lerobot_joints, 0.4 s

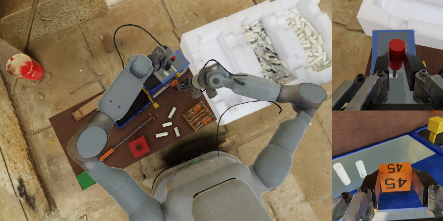R joints 1 32 -53 106 -56 38 -28, 474 -93 329, 26 51 -82, -28 85 44, 40. L joints -45 -74 96 -75 -95 27 24, 587 -111 438, 17 -56 -81, -95 -30 1, 18. Camera 275 58 1493, 8 -4 -100, -38 -92 0
{"right_j1.pos": 1.1, "right_j2.pos": 32.1, "right_j3.pos": -52.9, "right_j4.pos": 105.8, "right_j5.pos": -56.0, "right_j6.pos": 37.5, "right_j7.pos": -28.0, "right_grip.pos": 39, "left_j1.pos": -45.1, "left_j2.pos": -74.2, "left_j3.pos": 95.6, "left_j4.pos": -75.4, "left_j5.pos": -94.7, "left_j6.pos": 26.9, "left_j7.pos": 24.1, "left_grip.pos": 17}

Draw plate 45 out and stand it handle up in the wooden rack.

{"right_j1.pos": 5.4, "right_j2.pos": 32.1, "right_j3.pos": -58.2, "right_j4.pos": 105.9, "right_j5.pos": -55.1, "right_j6.pos": 35.6, "right_j7.pos": -26.9, "right_grip.pos": 0, "left_j1.pos": -45.5, "left_j2.pos": -73.8, "left_j3.pos": 96.1, "left_j4.pos": -73.6, "left_j5.pos": -93.8, "left_j6.pos": 26.8, "left_j7.pos": 26.4, "left_grip.pos": 0}
